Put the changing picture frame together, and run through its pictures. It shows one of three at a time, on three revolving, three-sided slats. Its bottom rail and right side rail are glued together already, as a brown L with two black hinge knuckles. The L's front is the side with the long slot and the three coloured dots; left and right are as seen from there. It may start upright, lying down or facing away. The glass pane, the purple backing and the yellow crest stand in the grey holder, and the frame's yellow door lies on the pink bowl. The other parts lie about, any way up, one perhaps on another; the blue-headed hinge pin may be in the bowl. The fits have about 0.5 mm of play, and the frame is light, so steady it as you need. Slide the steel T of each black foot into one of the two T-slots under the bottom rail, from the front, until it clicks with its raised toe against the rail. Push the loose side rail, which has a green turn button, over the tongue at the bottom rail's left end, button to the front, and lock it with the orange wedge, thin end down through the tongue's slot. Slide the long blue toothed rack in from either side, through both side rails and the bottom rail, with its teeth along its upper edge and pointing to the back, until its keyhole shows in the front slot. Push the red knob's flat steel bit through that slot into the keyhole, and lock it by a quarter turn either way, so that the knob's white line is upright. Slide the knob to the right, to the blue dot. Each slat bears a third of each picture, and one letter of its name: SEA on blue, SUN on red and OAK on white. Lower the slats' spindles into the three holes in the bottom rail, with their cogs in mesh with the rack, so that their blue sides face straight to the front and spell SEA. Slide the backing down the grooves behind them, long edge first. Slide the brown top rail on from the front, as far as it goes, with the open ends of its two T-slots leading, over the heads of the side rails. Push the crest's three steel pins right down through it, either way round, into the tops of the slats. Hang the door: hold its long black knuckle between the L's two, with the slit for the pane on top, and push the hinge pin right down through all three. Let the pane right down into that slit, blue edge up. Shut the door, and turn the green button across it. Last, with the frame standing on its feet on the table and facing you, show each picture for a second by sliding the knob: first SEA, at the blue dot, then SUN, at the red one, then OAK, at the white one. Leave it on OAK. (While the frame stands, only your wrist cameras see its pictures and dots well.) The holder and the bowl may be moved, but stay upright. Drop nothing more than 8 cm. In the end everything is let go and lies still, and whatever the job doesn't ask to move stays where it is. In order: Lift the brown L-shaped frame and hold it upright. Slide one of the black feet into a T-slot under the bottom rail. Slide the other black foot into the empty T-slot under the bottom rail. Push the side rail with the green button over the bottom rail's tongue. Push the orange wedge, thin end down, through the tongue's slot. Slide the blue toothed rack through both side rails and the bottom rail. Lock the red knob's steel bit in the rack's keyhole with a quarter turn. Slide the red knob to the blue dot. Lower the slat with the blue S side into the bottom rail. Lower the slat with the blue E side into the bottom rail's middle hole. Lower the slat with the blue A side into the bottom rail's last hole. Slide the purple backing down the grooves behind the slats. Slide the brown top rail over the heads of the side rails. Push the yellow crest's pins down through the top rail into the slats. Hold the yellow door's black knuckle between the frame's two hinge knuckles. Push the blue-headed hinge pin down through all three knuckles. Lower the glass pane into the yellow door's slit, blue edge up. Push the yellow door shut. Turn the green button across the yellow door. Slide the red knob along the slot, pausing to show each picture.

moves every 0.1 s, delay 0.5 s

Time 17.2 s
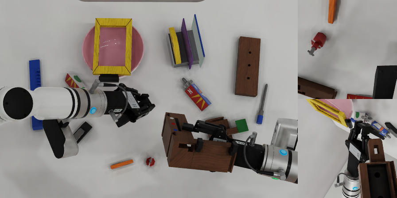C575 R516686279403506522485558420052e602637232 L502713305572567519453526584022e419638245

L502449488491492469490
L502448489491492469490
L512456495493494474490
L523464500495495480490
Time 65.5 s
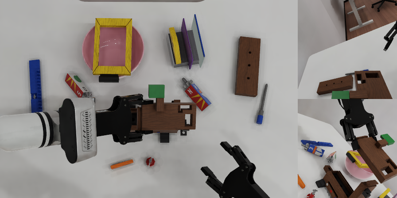C575 R533699274444536574549442565061e612629194 L500691293578556527504539408052e398616244

L441515502491472497490
L439517501490471496490
L439517502490471496490
L444515502491474497490
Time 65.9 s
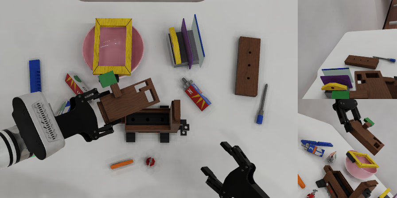C575 R533699274444536574549442565061e612629194 L480689296566558548543523413052e389610232

L451513501493478497490
L466509501495484498490
L476507501497489499490e499495501
L490503500499496500490
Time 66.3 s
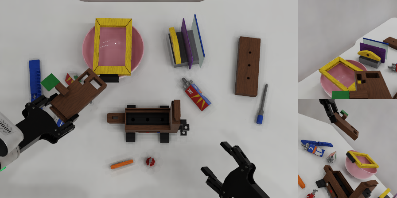C575 R533699274444536574549442565061e612629194 L456695298546563563576509435052e384610220

L498501500
hold
hold
hold
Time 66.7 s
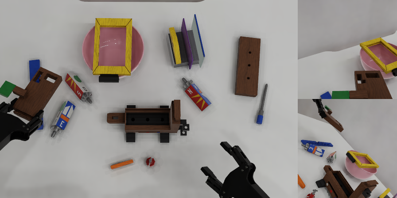C575 R533699274444536574549442565061e612629194 L438700298530567568592500460052e383609215

hold
R491499507497498501500 L502496498498500494490
R482498513495495501500 L504492496496500488490
R466494525491491502500 L503487495493499480490
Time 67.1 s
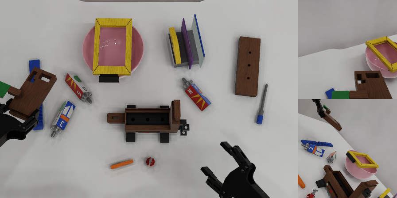C575 R533699274444536574549442565061e612629195 L436701298528568568592500462052e383608216

R454494532487488502500 L505483493490499474490
R447492538486486501500 L507484493487496473490
R466495524491491500500 L505491497491496484490
R466497526489490499500 L508492497490496484490
R469513524481488488500 L515494496483492480490
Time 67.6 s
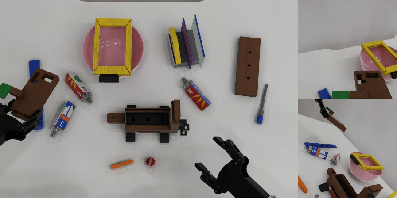C575 R528699277440540569546447571061e612631199 L439698297537567565591486462052e382608212

R473515529481487480500e462497589 L519497497478489480490
R492526518483488474500e458485579 L523502496476489485490
R502529510483491473500 L523506497474488487490
R507530506485492472500 L523508499473488489490e505491535
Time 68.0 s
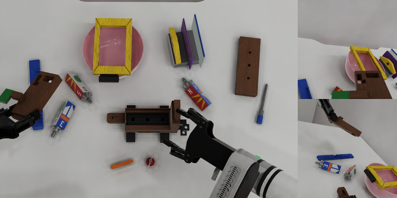C575 R511698289430551551535462586061e606637214 L441693295554562557584454471052e383609208

R507529504485493473500 L522510500473489490490e508495535
R506522503489495480500 L521512502474490492490
R504514503492497486500 L521514502473489492490
R504508501496499493500 L519515504473487494490
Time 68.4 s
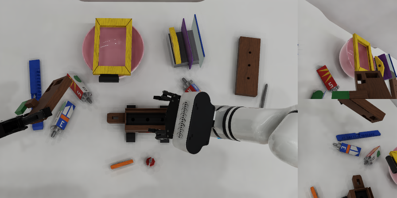C575 R504706297443579522513482597061e592635244 L449693293562563547570429504052e383606217

R501502501 L518516504473486496490
L518516505474484499490e523501533
L516517505475482502490e524502530
L516517506476482504490
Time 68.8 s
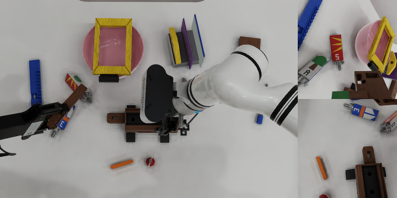C575 R506716299470595502501498600061e571626262 L457697293564570531554430546052e387602232

L515517507477482505490
L514516506478483505490
L513516505479483505490e532509522
L509512504485488504490
